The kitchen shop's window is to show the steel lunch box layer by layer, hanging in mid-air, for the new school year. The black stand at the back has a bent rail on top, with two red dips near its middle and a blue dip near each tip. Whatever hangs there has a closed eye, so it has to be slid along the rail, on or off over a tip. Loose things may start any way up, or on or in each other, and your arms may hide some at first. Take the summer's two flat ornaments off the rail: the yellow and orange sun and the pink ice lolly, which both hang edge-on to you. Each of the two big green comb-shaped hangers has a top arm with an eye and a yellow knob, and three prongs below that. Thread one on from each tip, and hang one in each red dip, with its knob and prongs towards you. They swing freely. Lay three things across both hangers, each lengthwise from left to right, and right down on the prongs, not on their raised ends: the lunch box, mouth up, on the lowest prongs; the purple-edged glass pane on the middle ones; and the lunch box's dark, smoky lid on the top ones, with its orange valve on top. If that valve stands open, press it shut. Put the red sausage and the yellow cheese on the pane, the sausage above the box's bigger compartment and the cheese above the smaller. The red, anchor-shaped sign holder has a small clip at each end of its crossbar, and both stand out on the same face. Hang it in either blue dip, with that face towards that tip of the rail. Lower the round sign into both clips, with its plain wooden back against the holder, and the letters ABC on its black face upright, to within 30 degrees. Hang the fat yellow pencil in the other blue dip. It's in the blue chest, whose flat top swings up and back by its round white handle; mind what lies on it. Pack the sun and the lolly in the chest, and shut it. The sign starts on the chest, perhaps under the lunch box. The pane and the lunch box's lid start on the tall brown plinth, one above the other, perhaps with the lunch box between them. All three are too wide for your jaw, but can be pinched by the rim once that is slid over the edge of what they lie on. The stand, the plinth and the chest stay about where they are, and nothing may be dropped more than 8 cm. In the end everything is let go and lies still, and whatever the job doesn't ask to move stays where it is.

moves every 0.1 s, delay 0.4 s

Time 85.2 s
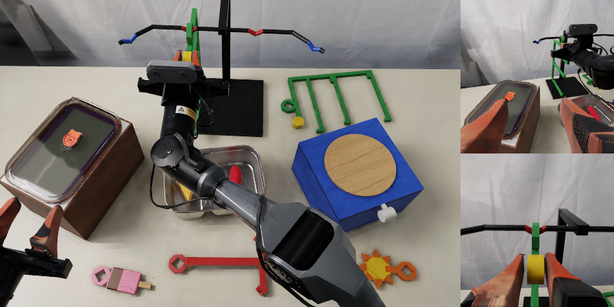C560 R481641392506500600600501494032 L432634304521512597598500479056

hold
hold
hold
hold
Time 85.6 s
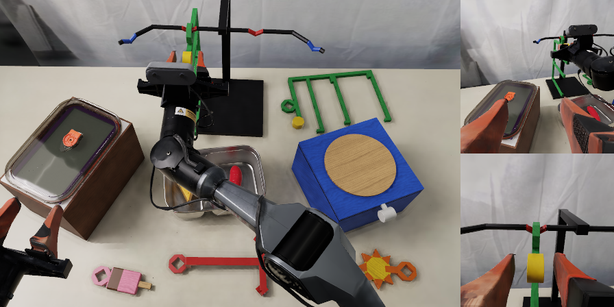C560 R480642392506500600600500494044 L432634304521512597598500479056

hold
R500499490
R500498480501500501500
R500497468
R499494462
R510494471502495501483
R522497482502490501483
R534504497499488499489
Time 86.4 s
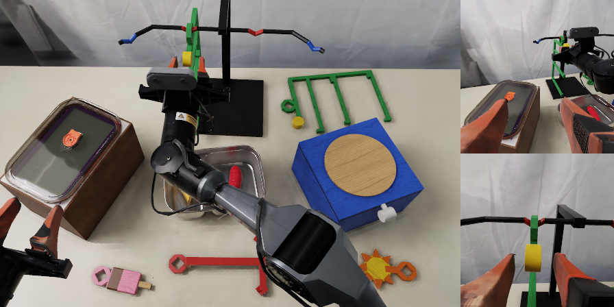C560 R481644389507502600600500493044 L432634304521512597598500479056

R539509507497487498500
R535511509495488497500
R532516510493488495500
R530520510491489493500
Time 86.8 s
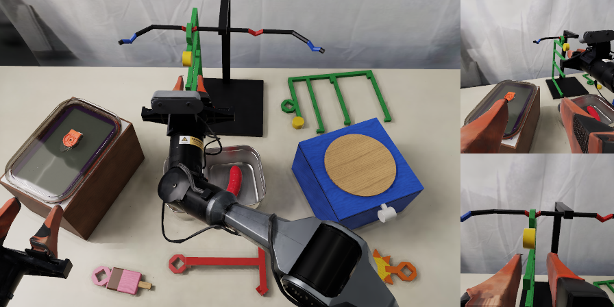C560 R484644379501501600600500499028 L432634304521512597598500479056

R527521509491490493500
R527524509490492492500
R527526509488492492500
R522523508489493492500
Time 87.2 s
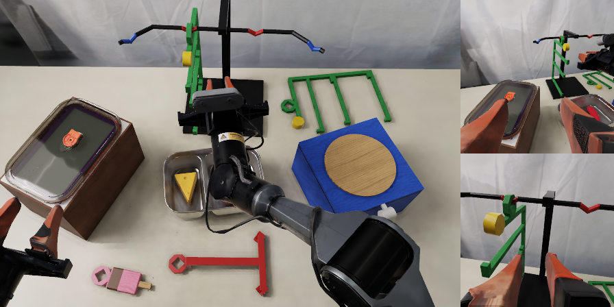C560 R496650381489508599599496512026 L432634304521512597598500479056

R523525509488494492500
R524527510487494492500
R521524508489495494500
R522526511488496494500
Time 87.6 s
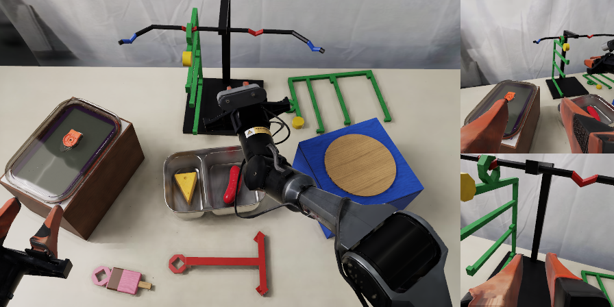C560 R505659384481522596597489522026 L432634304521512597598500479056

R523528513486496494500
R521527513486496495500
R525528515486498496500
R527528517485499497500
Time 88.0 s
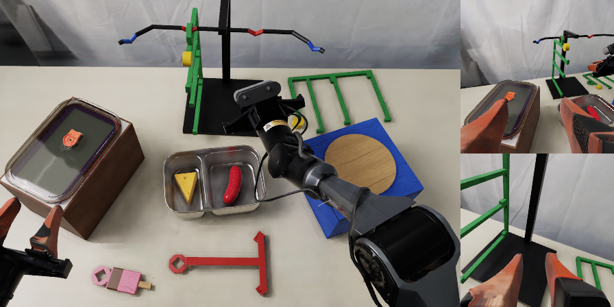C560 R513668387478536591594485529026 L432634304521512597598500479056

R528527517486499497500
R532525517485501498500
R534524517486502498500
R534522517486502498500
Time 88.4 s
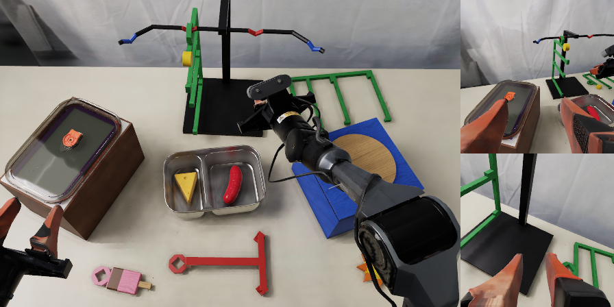C560 R521678391477552582592485535026 L432634304521512597598500479056

R537521516487504499500
R539520515487505500500
R540518513488506500500
R542517512488506500500
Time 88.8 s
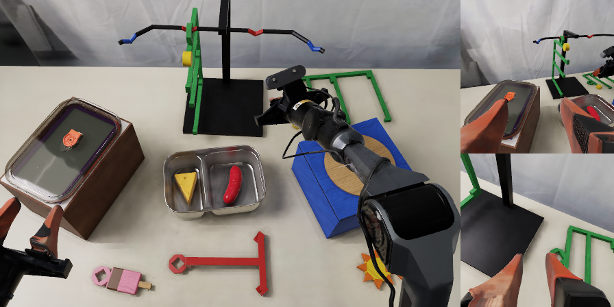C560 R530685396479563574593488536026 L432634304521512597598500479056

R543516510488507500500
R542515509489508500500
R544514507489509500500
R544513505490509500500
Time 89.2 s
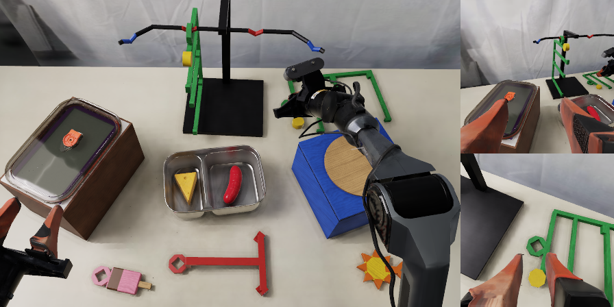C560 R541691401483573566594493532026 L432634304521512597598500479056

R542512503491508500500
R531509502493506500500
R526508501494506500500
R523506500495505500500
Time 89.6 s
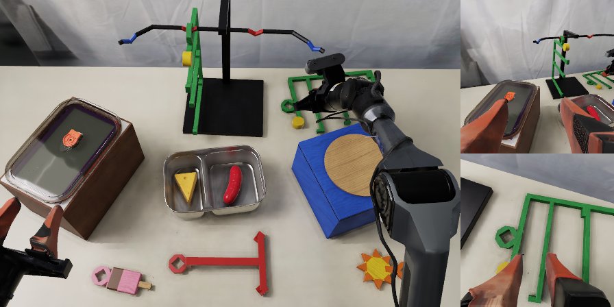C560 R555696404488580558597496525026 L432634304521512597598500479056

R522506500496505500500
R521505500496505500500
R519504500497504500500
R516503499497503500500
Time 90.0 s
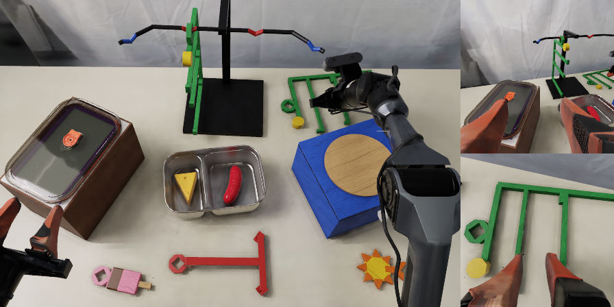C560 R564698405492584553598497519026 L432634304521512597598500479056

R514503499497503500500
R513503500497503500500
R513503500498503500500
R513503499498503500500
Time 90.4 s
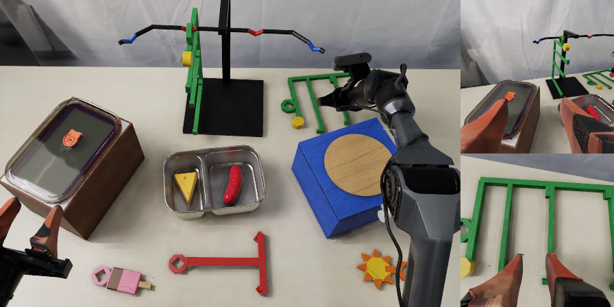C560 R570700405494586551599498515026 L432634304521512597598500479056

R511503499
R508502499
R505501500
R504501500
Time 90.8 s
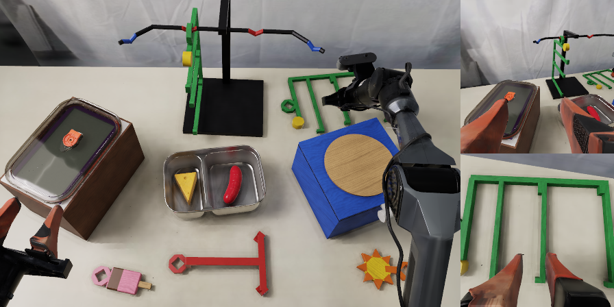C560 R572700405495587549599498513026 L432634304521512597598500479056

R505501500
R504501500
R504501499
R503501499
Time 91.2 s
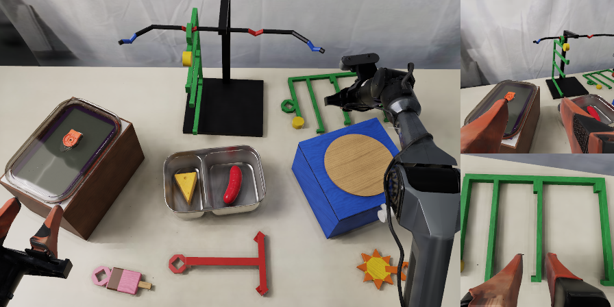C560 R574701405496587548599499512026 L432634304521512597598500479056

hold
hold
hold
hold
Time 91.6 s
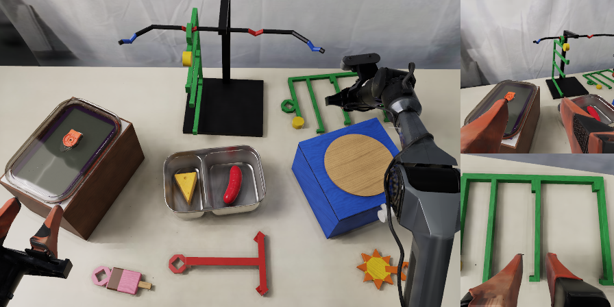C560 R574701405496588548599499511026 L432634304521512597598500479056

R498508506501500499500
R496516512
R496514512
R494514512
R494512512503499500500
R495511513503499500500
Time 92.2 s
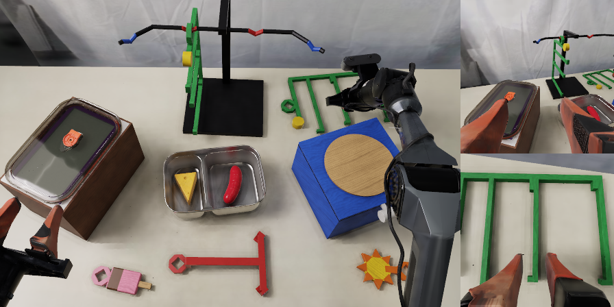C560 R575702405497588548599498510026 L432634304521512597598500479056

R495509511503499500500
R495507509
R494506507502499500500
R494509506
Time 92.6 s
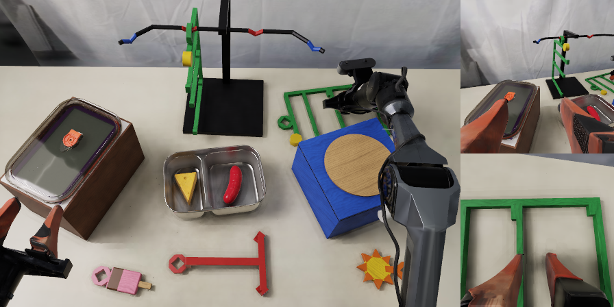C560 R575708408497588547599498510026 L432634304521512597598500479056

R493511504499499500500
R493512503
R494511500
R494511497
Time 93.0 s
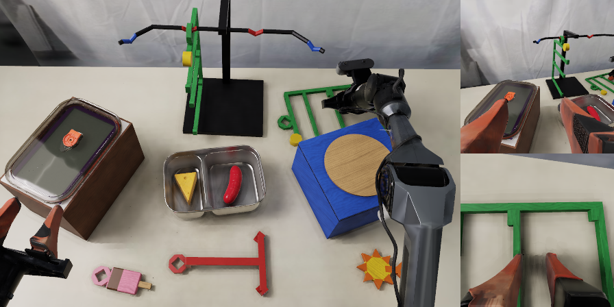C560 R575710410497587549599498510026 L432634304521512597598500479056

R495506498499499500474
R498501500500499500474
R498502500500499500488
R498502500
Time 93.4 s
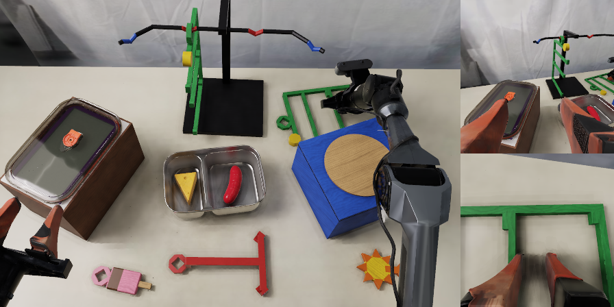C560 R575712411497587549599497510026 L432634304521512597598500479056

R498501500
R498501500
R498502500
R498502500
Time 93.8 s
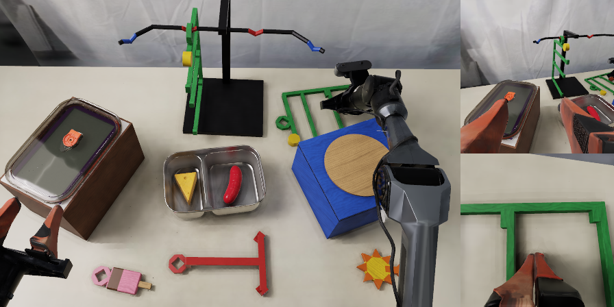C560 R575713411497588548599497510000 L432634304521512597598500479056

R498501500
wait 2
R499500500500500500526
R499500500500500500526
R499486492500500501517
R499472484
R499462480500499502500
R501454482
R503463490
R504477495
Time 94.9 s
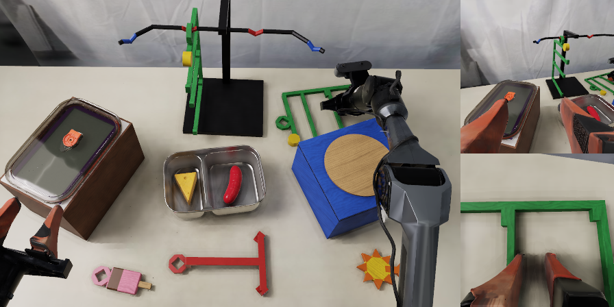C560 R575712409497588547599498511025 L432634304521512597598500479056

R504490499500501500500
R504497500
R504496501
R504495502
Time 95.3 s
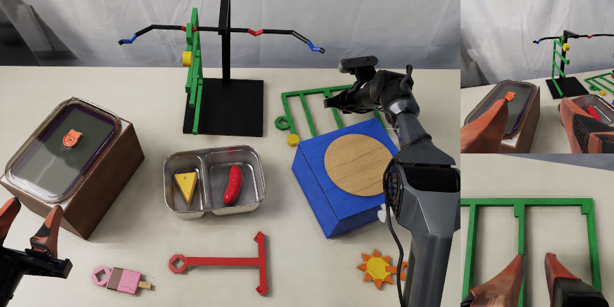C560 R574702405495588548599499512025 L432634304521512597598500479056

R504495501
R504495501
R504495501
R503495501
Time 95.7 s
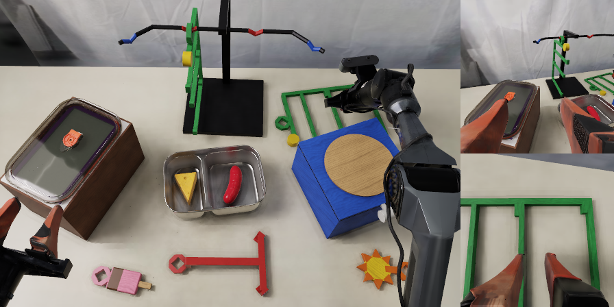C560 R574702405495588547599499512025 L432634304521512597598500479056

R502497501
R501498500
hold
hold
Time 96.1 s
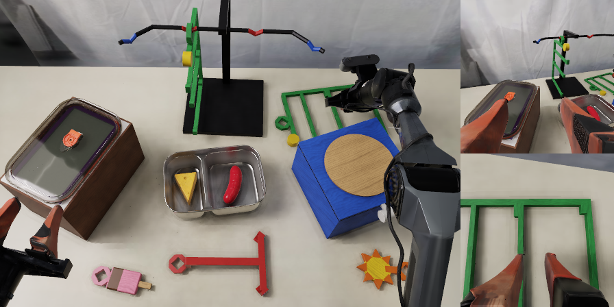C560 R574702405495588547599499512025 L432634304521512597598500479056

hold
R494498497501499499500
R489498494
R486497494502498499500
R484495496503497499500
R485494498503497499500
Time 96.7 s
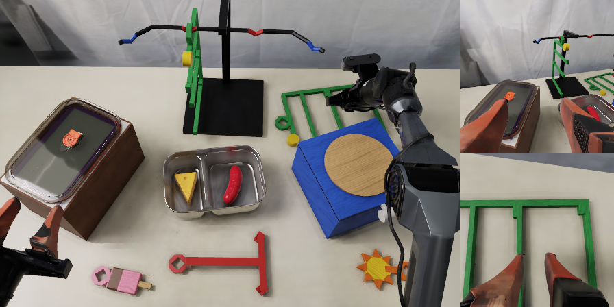C560 R575701405495588547599499511025 L432634304521512597598500479056

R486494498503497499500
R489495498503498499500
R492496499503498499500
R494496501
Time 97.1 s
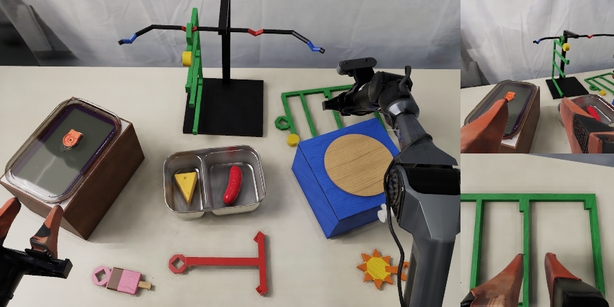C560 R572702402496588547599498512025 L432634304521512597598500479056

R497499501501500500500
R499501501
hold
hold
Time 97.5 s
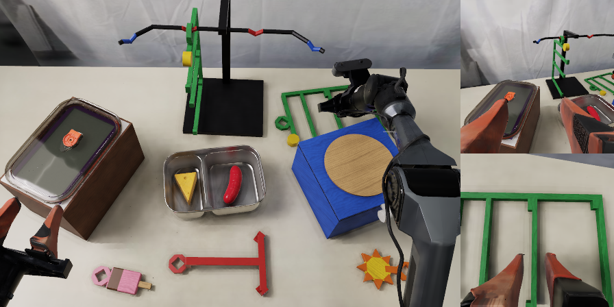C560 R570701401495588548599498514025 L432634304521512597598500479056

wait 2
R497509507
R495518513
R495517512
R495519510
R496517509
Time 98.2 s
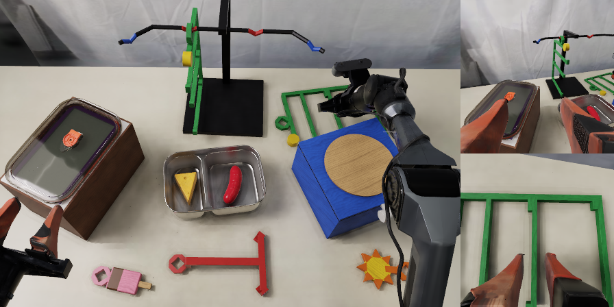C560 R570701402495587549599498513025 L432634304521512597598500479056

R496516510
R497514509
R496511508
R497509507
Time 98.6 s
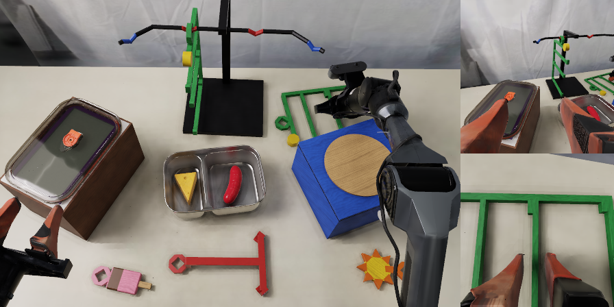C560 R569707404495587548599498514025 L432634304521512597598500479056

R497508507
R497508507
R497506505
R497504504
